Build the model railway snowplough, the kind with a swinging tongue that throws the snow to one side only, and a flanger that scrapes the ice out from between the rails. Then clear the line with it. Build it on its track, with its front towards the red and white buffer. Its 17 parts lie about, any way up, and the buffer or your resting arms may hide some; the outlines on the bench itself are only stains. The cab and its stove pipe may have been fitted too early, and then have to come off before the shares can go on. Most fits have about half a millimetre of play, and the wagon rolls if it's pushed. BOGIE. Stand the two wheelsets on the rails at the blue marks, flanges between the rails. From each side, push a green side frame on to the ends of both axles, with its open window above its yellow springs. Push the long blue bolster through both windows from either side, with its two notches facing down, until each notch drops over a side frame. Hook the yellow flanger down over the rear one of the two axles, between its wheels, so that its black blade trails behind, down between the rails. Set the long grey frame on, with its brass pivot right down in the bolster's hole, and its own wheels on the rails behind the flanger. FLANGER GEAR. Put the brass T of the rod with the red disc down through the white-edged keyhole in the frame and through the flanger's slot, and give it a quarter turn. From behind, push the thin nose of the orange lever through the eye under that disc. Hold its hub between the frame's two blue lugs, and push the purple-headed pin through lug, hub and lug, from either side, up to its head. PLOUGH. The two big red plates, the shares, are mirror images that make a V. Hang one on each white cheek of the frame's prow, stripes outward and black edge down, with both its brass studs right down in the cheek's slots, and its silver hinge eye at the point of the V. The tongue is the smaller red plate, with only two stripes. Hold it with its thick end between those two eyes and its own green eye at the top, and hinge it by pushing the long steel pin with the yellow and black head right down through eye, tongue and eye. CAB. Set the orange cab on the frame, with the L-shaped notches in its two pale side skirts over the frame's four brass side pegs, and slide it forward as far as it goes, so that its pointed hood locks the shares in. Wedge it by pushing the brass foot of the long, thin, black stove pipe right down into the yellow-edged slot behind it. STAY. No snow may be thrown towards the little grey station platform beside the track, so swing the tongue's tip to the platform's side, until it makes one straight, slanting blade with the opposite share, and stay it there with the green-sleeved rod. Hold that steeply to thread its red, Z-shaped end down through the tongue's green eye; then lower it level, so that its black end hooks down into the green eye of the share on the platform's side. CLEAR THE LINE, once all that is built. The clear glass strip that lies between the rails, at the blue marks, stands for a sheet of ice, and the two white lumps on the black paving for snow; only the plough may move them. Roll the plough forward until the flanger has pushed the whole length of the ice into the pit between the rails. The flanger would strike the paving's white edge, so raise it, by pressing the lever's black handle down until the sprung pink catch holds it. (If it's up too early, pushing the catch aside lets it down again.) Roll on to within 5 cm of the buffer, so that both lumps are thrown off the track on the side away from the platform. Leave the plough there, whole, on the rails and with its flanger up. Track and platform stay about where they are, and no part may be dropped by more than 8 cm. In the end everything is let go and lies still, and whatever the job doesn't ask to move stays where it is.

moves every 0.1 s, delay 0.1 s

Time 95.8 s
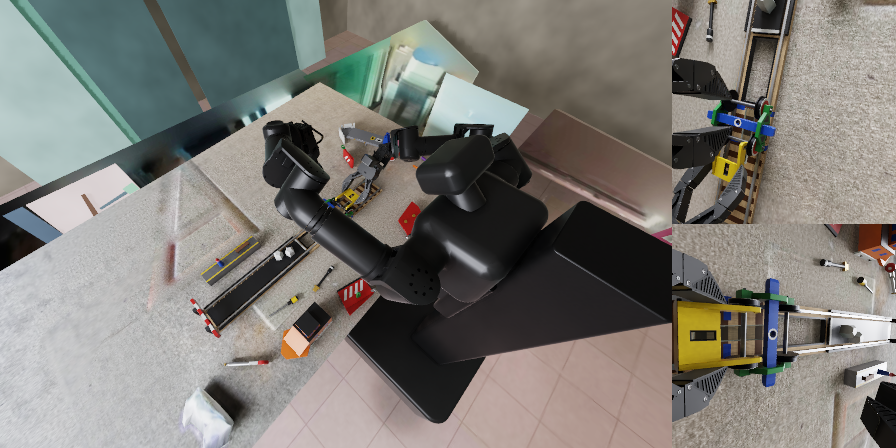C559 R511734424445571456430490571071e633674444 L481700414522597487554499584031e478616341

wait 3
R500501499
R501502499
R501504499499501499490
R501507499498501498490
R501506500
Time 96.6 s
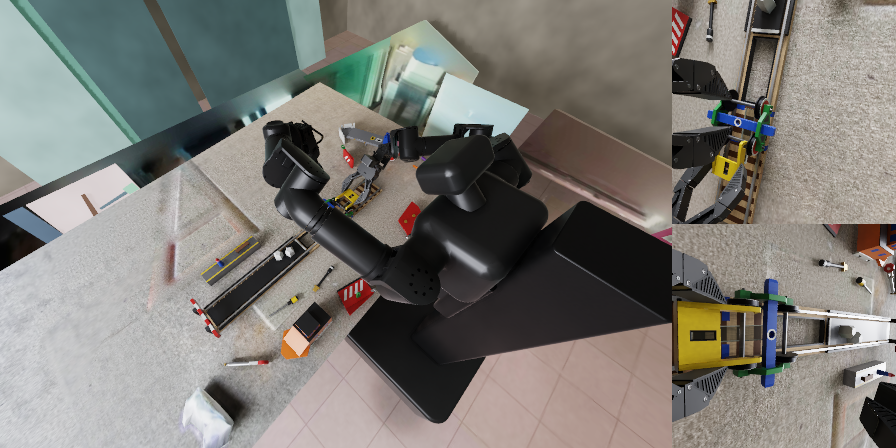C559 R511734423445571456430491571071e633674444 L481700414522597487554499584031e478616341

R501504500
R501502500
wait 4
R501503499499500498490
R500505499498500497490
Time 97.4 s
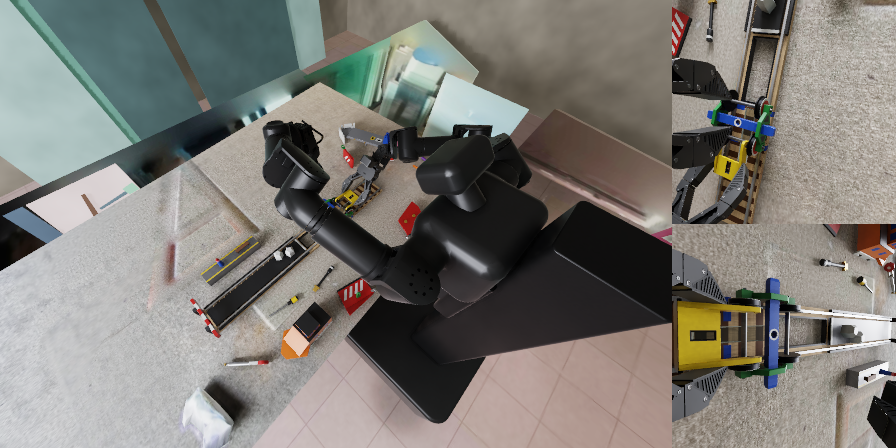C559 R511736423446571455431493572071e632675443 L481700414522597487554499584031e478616341

R500505499497499497490
R500505499497499497490
R500505500
R499505499
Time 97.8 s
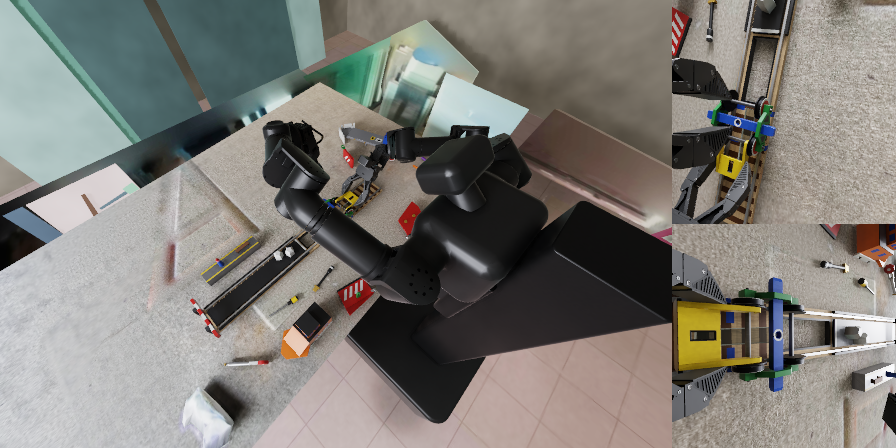C559 R511738423449572452430498571071e630676443 L481700414522597487554499584031e478616341

R500505500
R500506500
R501506501
R501504501
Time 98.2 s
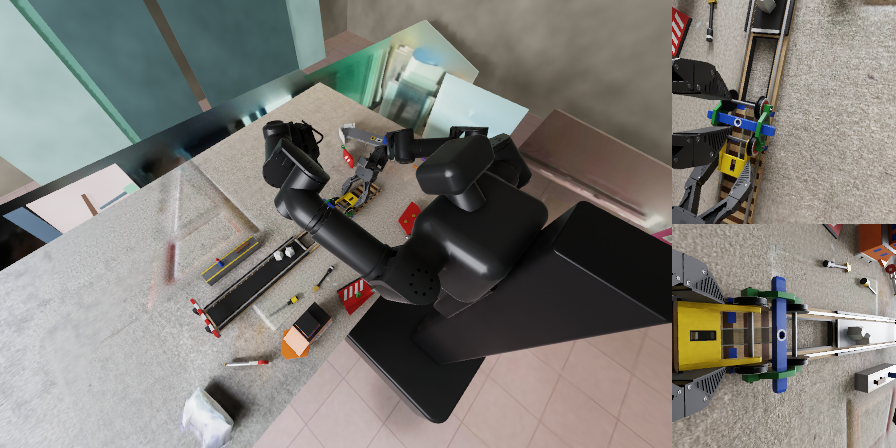C559 R511740423450572452430498571071e630676443 L481700414522597487554499584031e478616341

R503503503
R504502504
R506502505
R506501505
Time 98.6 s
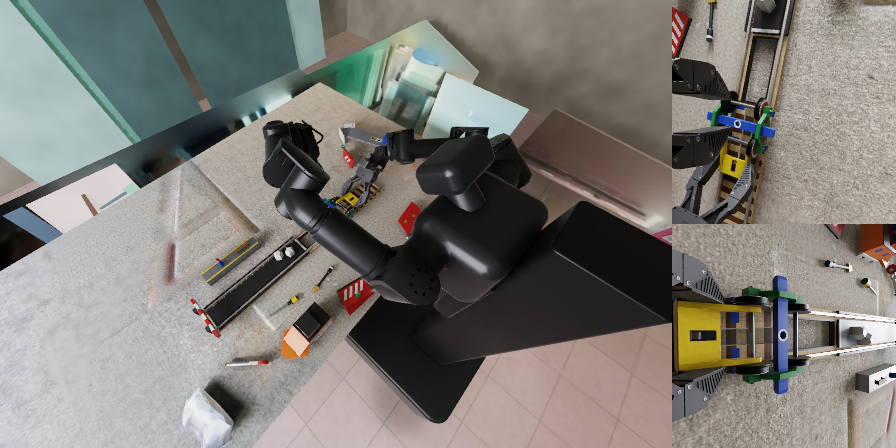C559 R512741424449572452430498571071e630676443 L481700414522597487554499584031e478616341

R504501504
R502501502
hold
hold
